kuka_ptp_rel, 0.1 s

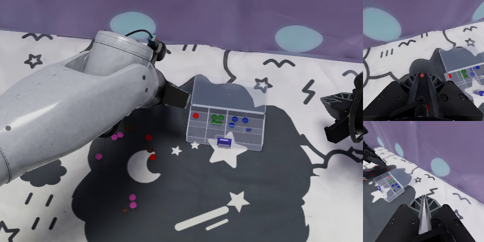R joints -21 -39 -20 -60 80 -3 23, 574 -265 73, 62 48 -62, 61 -79 0, 0. L joints 31 -79 -11 -49 -89 41 27, 593 17 30, 45 -15 -88, -31 -95 0, 18. Camera 89 -54 842, 49 3 -87, 6 -100 0

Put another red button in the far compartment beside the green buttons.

L: PTP_REL {A1 -0.06, A2 -0.11, A3 -0.05, A4 0.00, A5 0.00, A6 0.01, A7 -0.06}
L: GRIP(19.1)
